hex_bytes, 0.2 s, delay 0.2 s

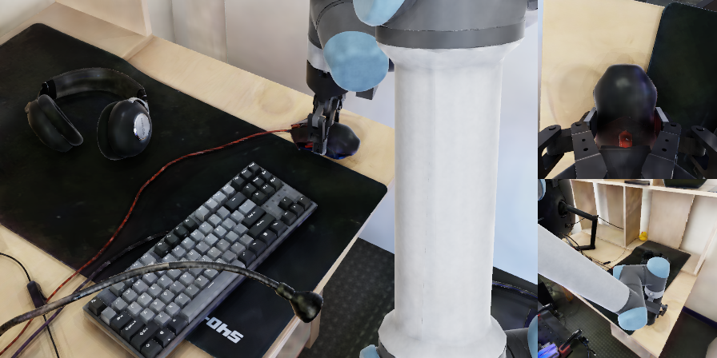R 95 810 875, 0 100 0, -37 0 -93, 57. Camera 852, 0 72 69, 100 0 0

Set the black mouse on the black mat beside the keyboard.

82089880180180088CCBE
